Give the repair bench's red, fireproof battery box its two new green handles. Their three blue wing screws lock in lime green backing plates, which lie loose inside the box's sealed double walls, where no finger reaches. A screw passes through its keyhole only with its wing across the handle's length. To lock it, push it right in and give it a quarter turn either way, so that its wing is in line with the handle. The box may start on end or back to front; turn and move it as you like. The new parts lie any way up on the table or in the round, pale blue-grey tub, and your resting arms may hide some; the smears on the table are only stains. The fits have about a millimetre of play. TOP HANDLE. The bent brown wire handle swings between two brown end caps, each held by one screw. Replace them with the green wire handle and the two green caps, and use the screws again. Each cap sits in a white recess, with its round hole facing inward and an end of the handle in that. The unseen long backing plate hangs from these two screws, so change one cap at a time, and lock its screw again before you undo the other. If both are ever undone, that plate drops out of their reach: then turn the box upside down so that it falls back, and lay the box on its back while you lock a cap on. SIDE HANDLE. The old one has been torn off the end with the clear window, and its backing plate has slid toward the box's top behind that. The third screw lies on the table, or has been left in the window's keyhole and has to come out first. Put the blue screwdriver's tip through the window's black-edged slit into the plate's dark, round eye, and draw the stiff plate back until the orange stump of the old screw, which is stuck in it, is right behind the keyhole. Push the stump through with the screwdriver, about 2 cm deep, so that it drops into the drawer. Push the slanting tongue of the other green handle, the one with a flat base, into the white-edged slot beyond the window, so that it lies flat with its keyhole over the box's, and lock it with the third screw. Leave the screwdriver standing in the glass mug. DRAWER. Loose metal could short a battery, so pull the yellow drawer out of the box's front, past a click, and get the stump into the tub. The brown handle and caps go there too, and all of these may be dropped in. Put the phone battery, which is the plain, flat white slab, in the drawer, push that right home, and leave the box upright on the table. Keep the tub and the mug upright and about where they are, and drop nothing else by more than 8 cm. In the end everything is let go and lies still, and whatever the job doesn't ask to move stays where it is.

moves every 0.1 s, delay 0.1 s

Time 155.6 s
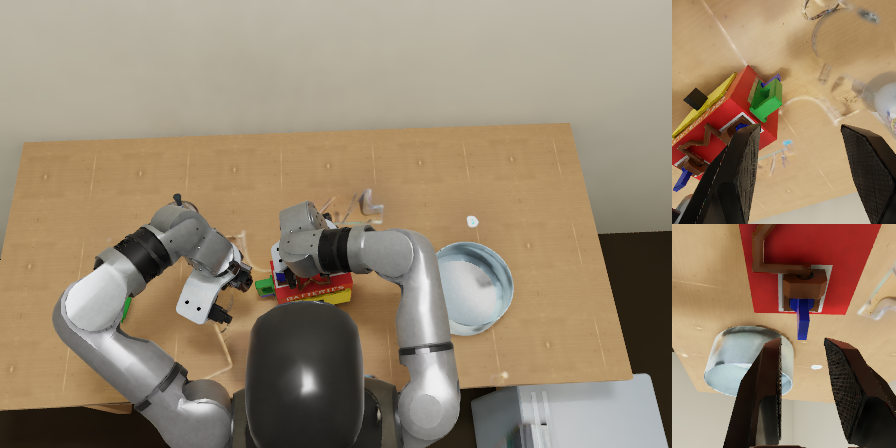C567 R508725326534594506476503597024e523665307 L462715316504600506412501547047e434652287

R498513501
R499512502
R499506502
R499502502
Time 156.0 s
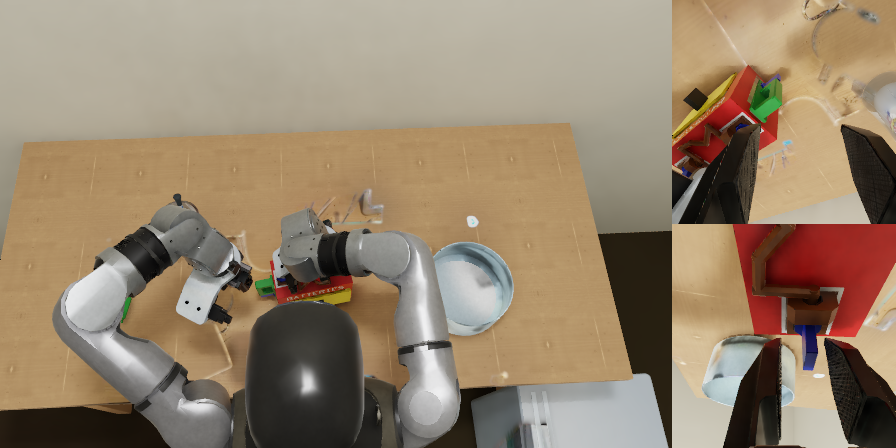C567 R508729326534594505476504597024e523668308 L462715316504600506412501547047e434652287

R499500502
R499500502
R499500502501499500476
R499500501501499500476
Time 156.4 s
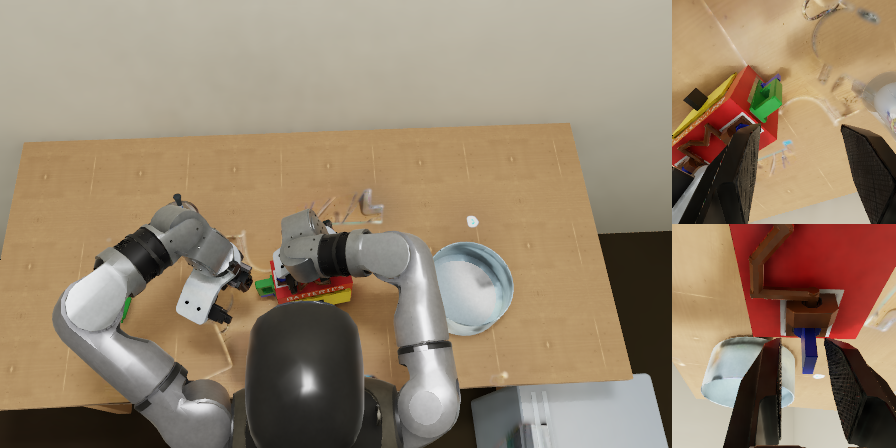C567 R507729326534594506475503597011e523668308 L462715316504600506412501547047e434652287

R499500501501500500489
R499500499500500500495
R499500499500500500495
R500500499499500500495
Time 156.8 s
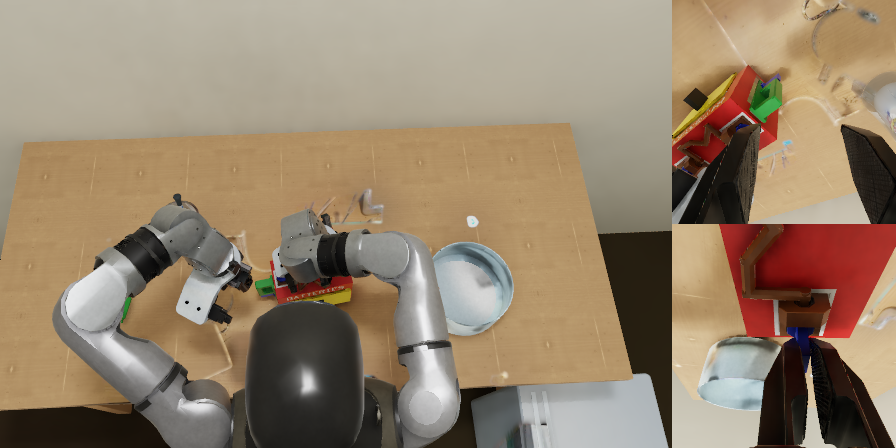C567 R507729327534594507475501597006e523668308 L462715316504600506412501547047e434652287

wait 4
R500500500500492500495
R500502500500484500495
R499504500501477500495
R499504500501475500495
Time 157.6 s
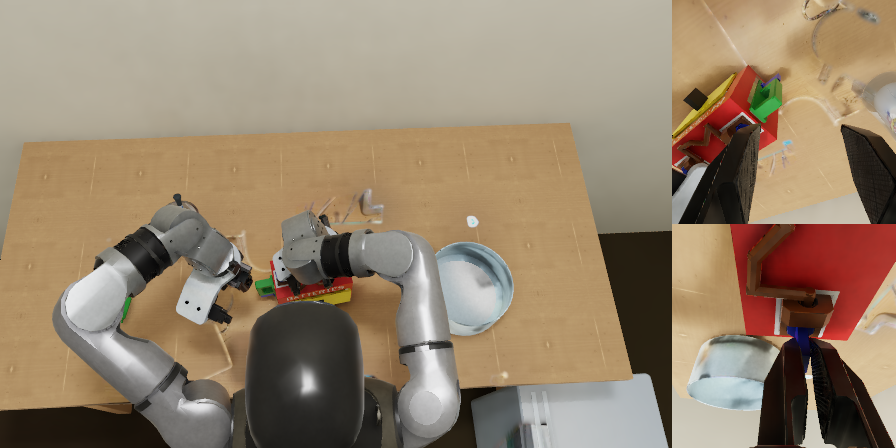C567 R507729327532594512463501593006e525667308 L462715316504600506412501547047e434652287

R499504500500475499495
R500504499499475499495
R500504499499476499495
R499504498499475500495
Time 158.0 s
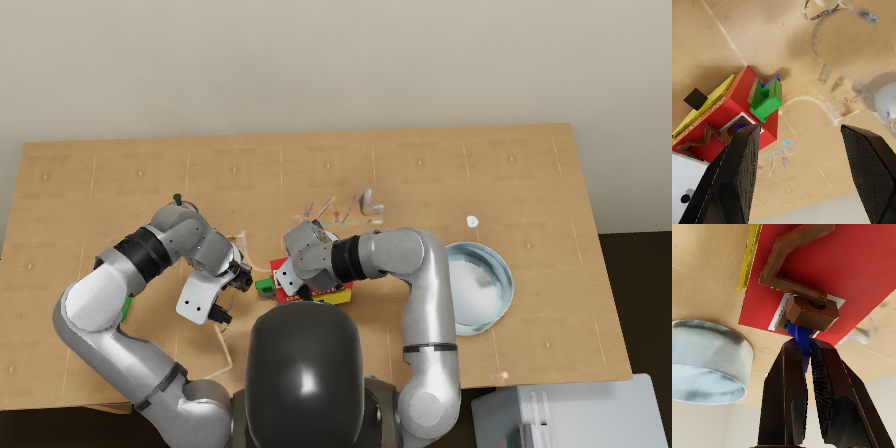C567 R507729327528594521438501578006e528665308 L462715316504600506412501547047e434652287

R499504498499475500495
R499504498499475500495
R499504498500475500495
R499504498500475500495
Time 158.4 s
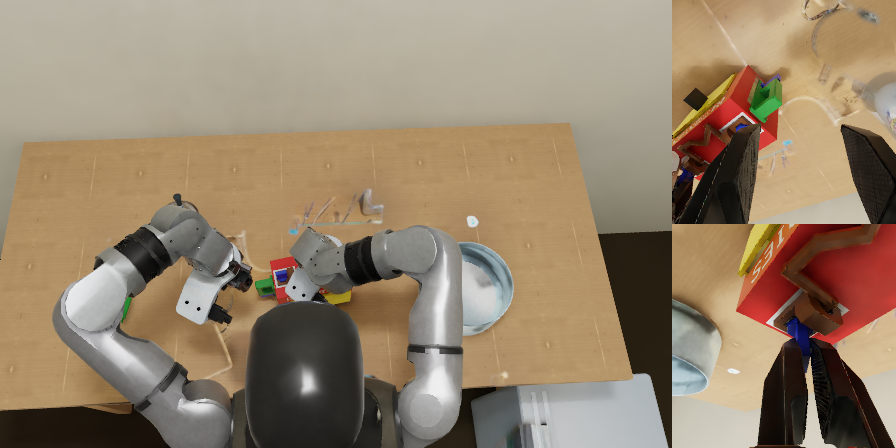C567 R507729328521594528418501557006e532662308 L462715316504600506412501547047e434652287

R499504497499475500495
R499504497499475500495
R499504497499475500495
R499503497499476500495e514500498
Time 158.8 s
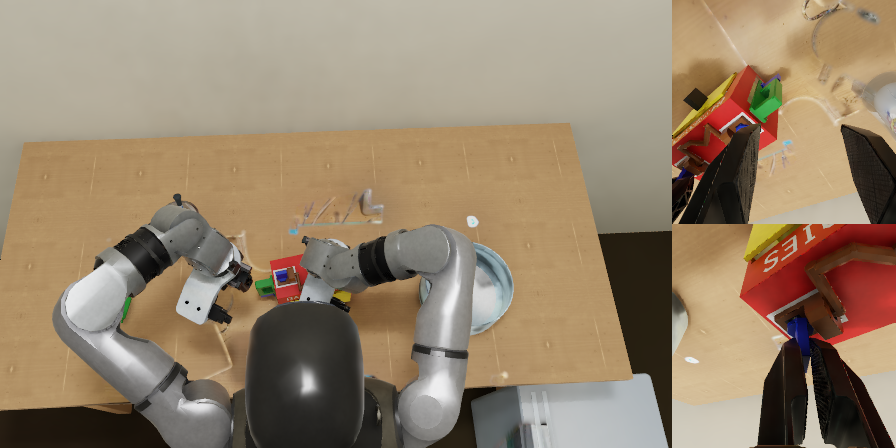C567 R507729328512594533405501531006e537660307 L462715316504600506412501547047e434652287

R499504496498476499495e514501498
R499504496499475500495
R499504496499475500495
R499504496499475500495
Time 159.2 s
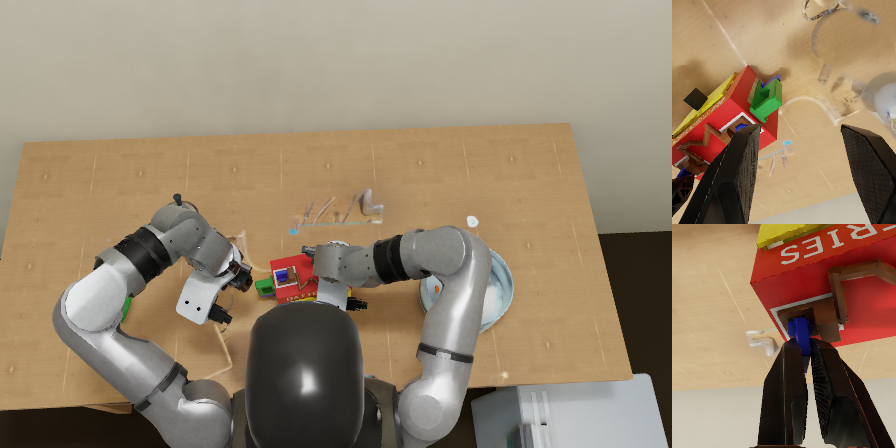C567 R506729329502594535400501503006e541659306 L462715316504600506412501547047e434652287

R499504495498476499495
R500504495498476499495
R500504496498484500495
R500504496498492500495
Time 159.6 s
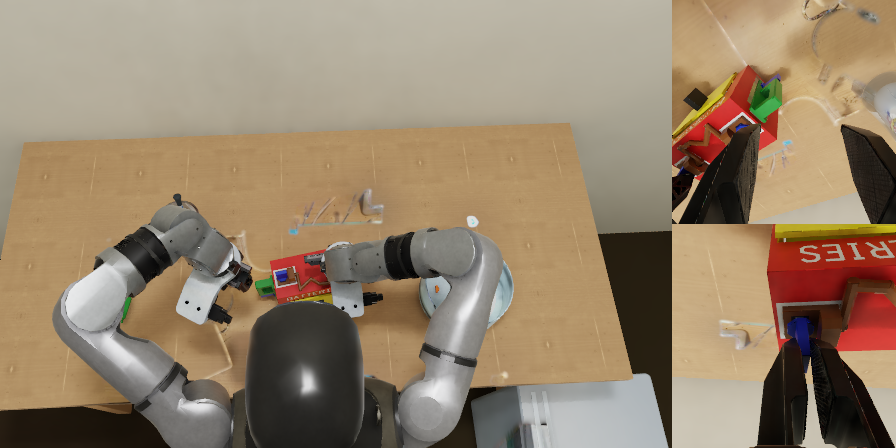C567 R506729329493593535403501478006e543658305 L462715316504600506412501547047e434652287

R501504497
R501504497
R500500500500500500495
hold
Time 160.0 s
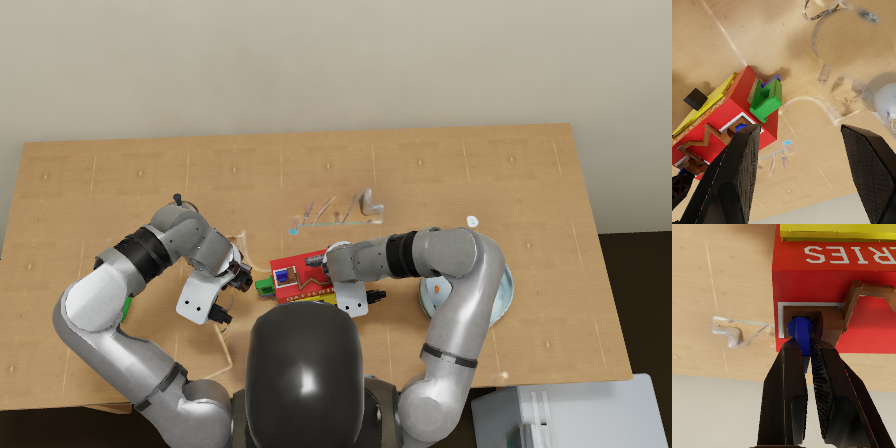C567 R506729329493594535403502476006e543657305 L462715316504600506412501547047e434652287

hold
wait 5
R500499498
R501497498499501501495
R501495498
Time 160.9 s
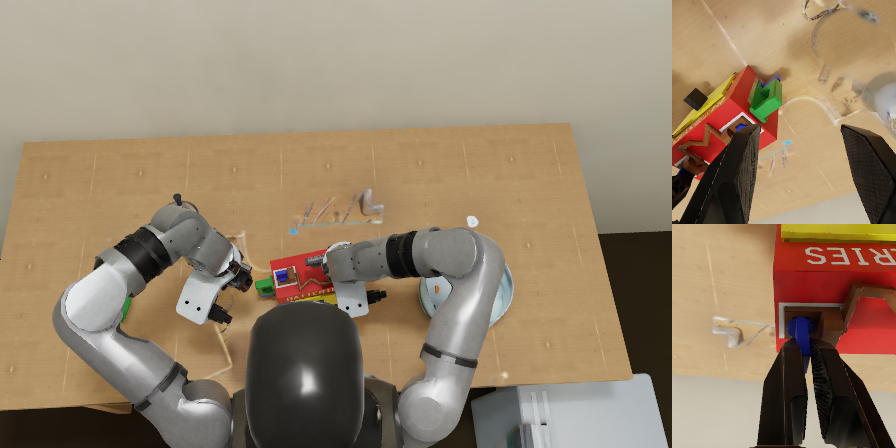C567 R506729328493594535403502475006e543657304 L462715316504600506412501547047e434652287

R501493497
R500494497
R500495498
R500495501
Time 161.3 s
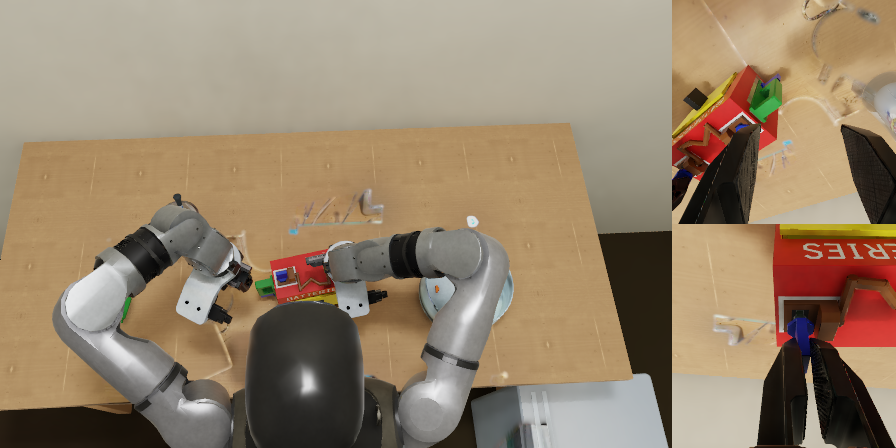C567 R506727328492593535403501476006e544656304 L462715316504600506412501547047e434652287

R499495503
R499495503
R499495502
R500494499
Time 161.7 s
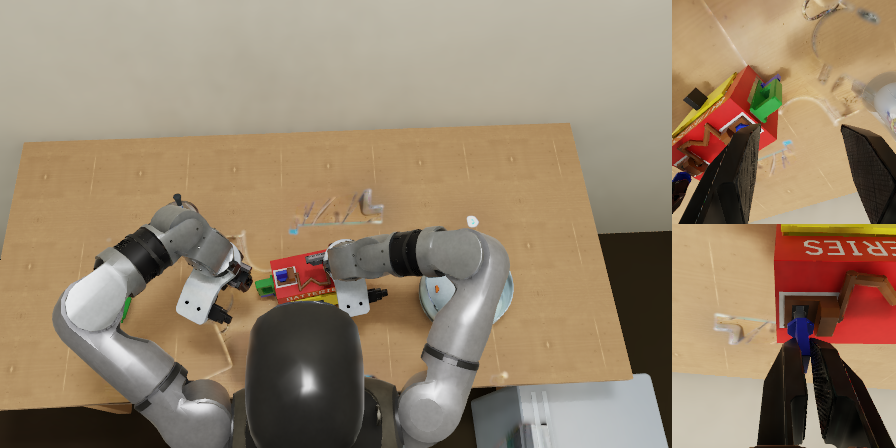C567 R506726328492594534403501475006e544655304 L462715316504600506412501547047e434652287

R500494497
R499494497
R499495499
R499495500
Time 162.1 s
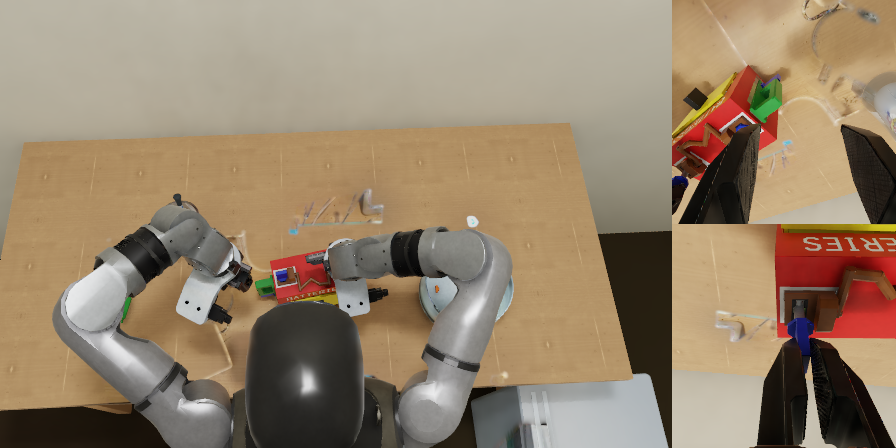C567 R506725328492594534403501476006e545654303 L462715316504600506412501547047e434652287

R499494501
R499491501
R499488501
R499490502
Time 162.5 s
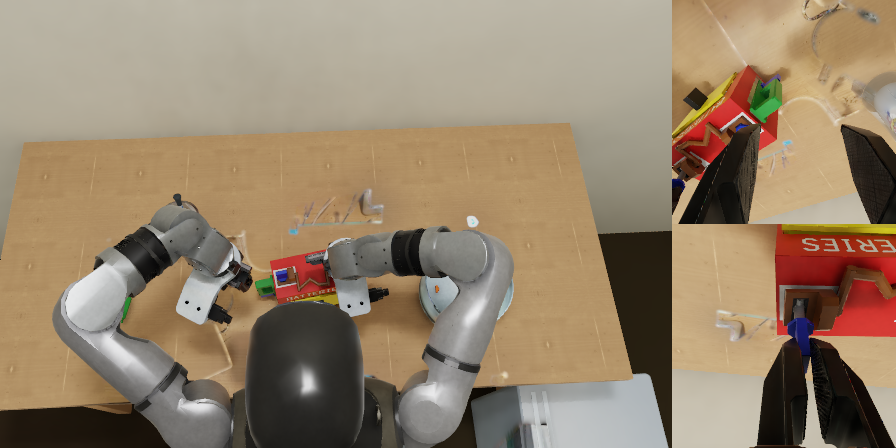C567 R506723328493594533403501475006e545653302 L462715316504600506412501547047e434652287

R499494502
R499497502
R499497503
R499497503
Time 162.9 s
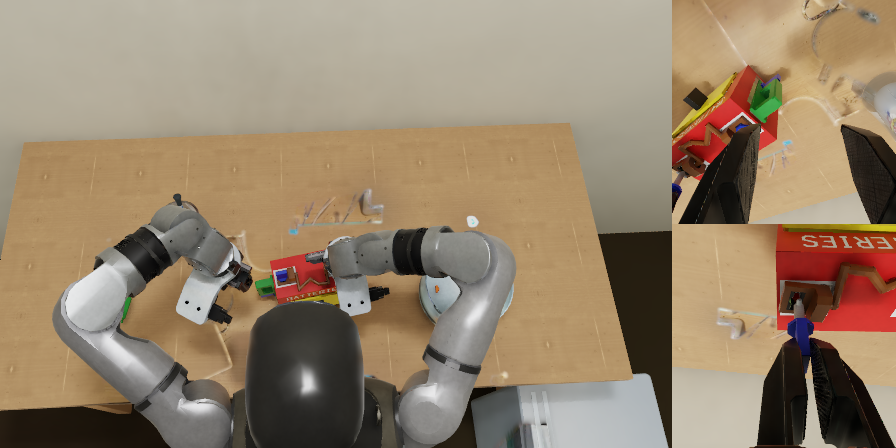C567 R506722327493594533403501475006e545652302 L462715316504600506412501547047e434652287

R499497503
R499498502
hold
hold
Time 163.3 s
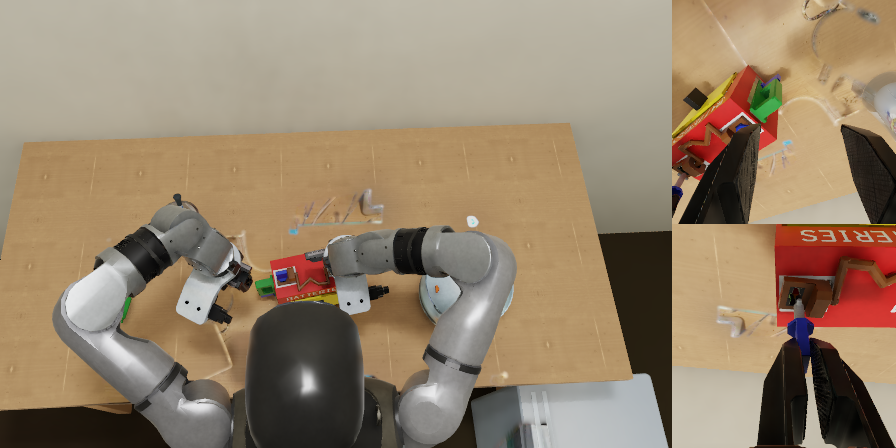C567 R506722328492594534403501476006e546652302 L462715316504600506412501547047e435652287

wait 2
R509500501500501500495 L506501502499490500500
R519500502500502500495 L513502504498481500500
R539502504500505499495 L522503507498467498500
R553503504499505499495 L526503508497458498500
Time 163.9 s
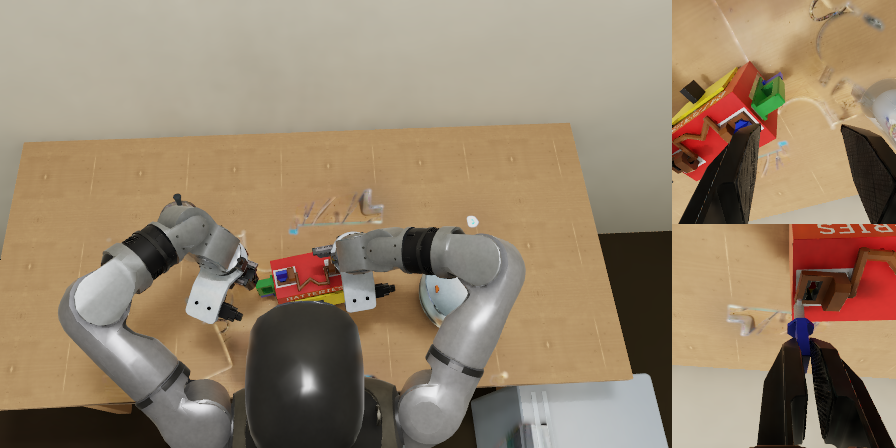C567 R513721330493594534402500481006e551652299 L465716317503600505405501531047e438651289

R566504505499507498495 L529503509497453498500
R571505505499507498495 L529504508496452498500e515502511
R575506506499508498495e533513472 L528503509497452498500e514505512
R576506506499508498495e527515475 L530502509497452497500
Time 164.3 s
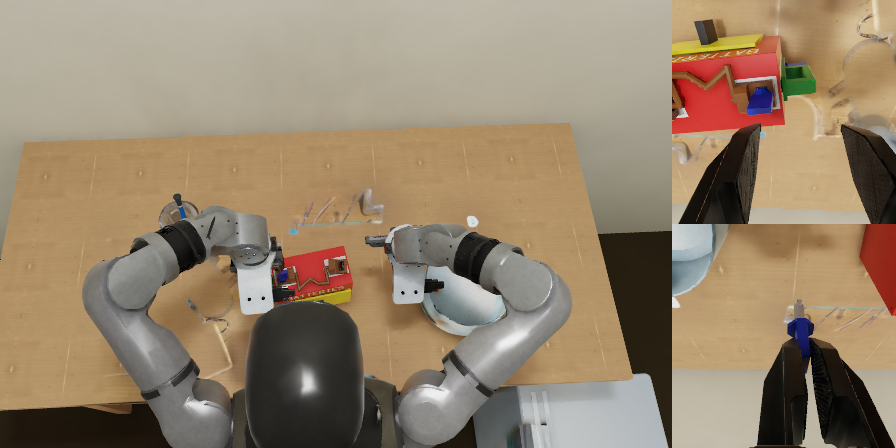C567 R538721333497594535400499494006e563654290 L474718319501600502403502476047e446650294

R576504507499507498495 L531500510498453498500
R574501510500507498495 L530501510497453498500
R576502509499508498495 L529501511497452498500
R577504507498510498495 L529501512498451498500
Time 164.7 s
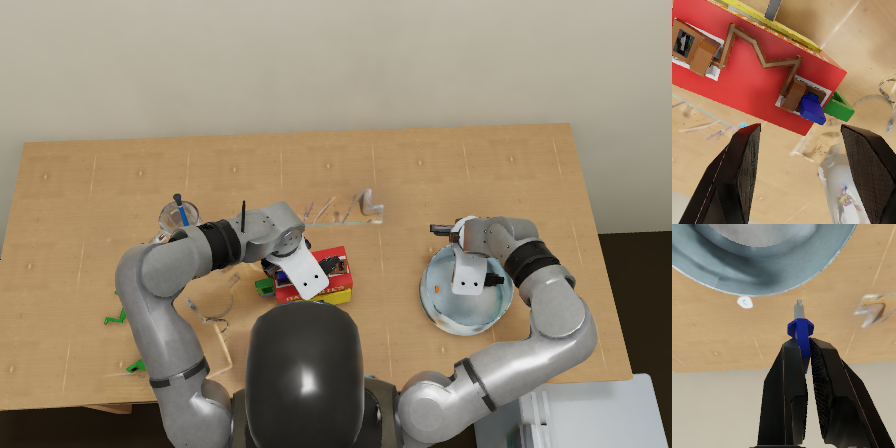C567 R563722338500593536400499505006e569658285 L485720322501600499429500430047e454652298

R572503506499510498495 L529500513498451498500e526514510
R565503505499508498495 L528500513498452498500e526517510
R554502504499507498495 L526498513499455497500
R547500502499506497495 L524496512500459498500
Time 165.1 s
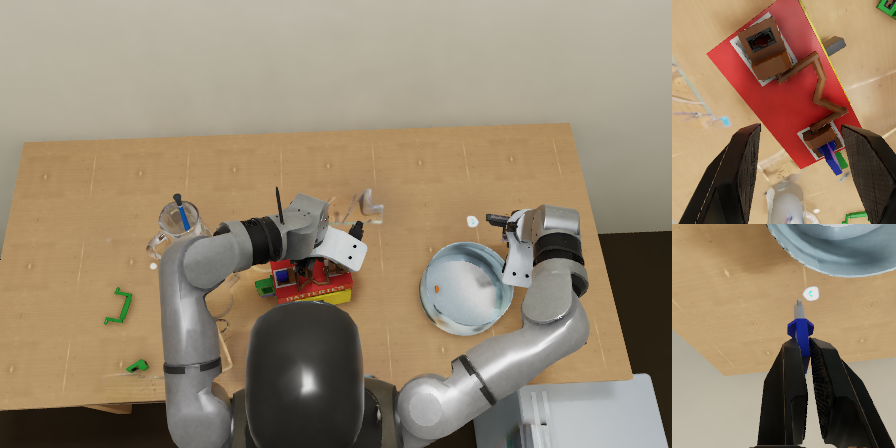C567 R585723341504594535401499515006e568661289 L496722324503600497476498403047e465657302

R534499500499505498495e494517514 L517496511500469498500
R527498499499504498495 L511496509500477499500
R516498498500502498495 L504496507501488499500
R510497499 L501496505501494499500
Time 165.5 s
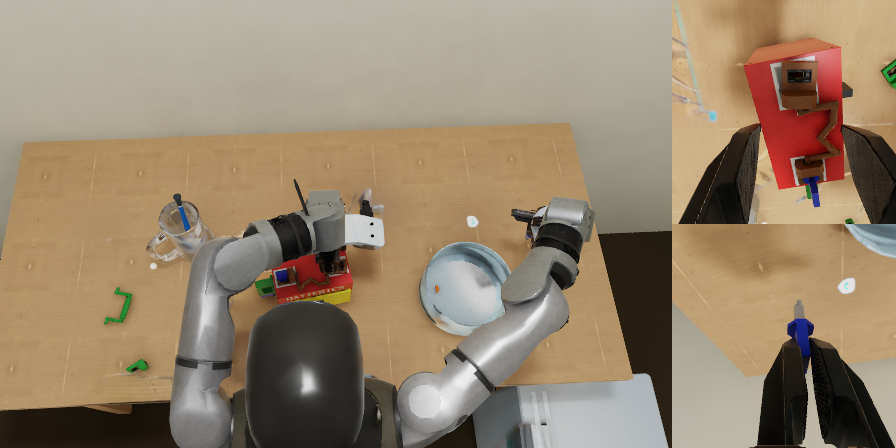C567 R592723343505593535402499519006e565666294 L502722325504600497505496400047e472660302

R506500496 L499497504
R504502497498500498495 L499497504
R504502497 L499497504
R505502496498500498495 L499497504
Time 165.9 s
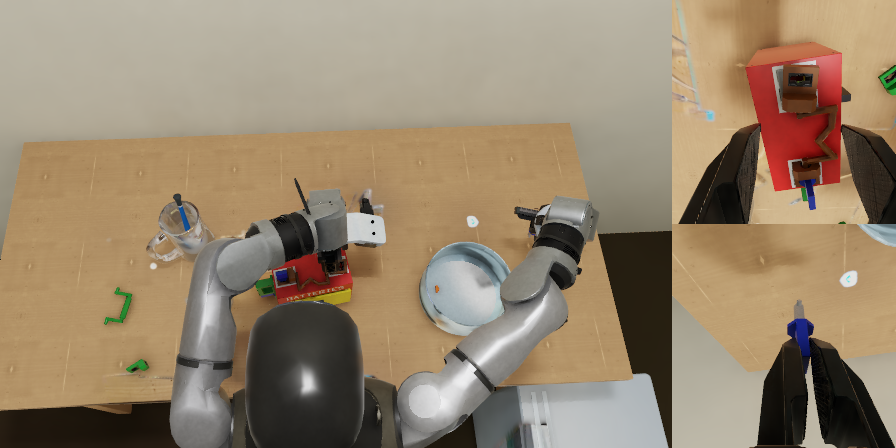C567 R593722343506593536402499519006e565667295 L501722326505600496507496400047e472660302

R505501496 L499497504
R503501497 L499498503
R502501498 L500498502
hold
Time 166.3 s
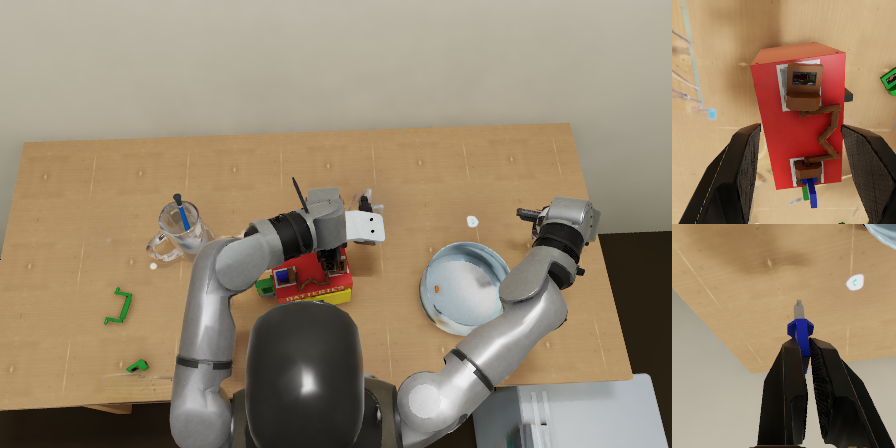C567 R594723342507594535402500519006e565667295 L501721326505600497508497400047e472660302

hold
hold
hold
L502508498500502499495
L503516495499502498495
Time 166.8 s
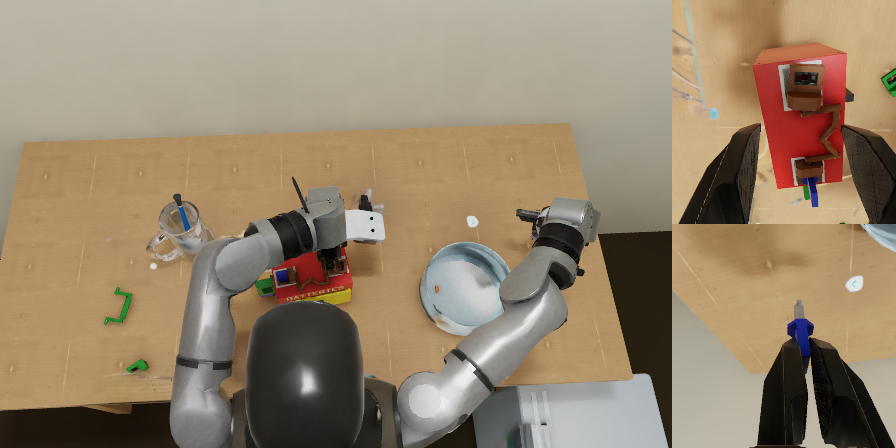C567 R594723342507594534402500519006e565667295 L501721327506600498507497400045e472661303

L504522494498502498500
L504522494498502498500
L504518496
L503515497
